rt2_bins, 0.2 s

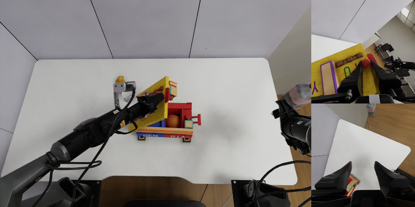R 208 -370 233, 43 -13 -90, -85 -39 -35, 66. L 279 23 292, 58 -77 -28, -34 -54 77, 21. Camera 12 8 854, 40 3 -92, 0 -100 -4

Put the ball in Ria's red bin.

0 128 128 128 128 128 128 91 127 111 120 152 126 127 255
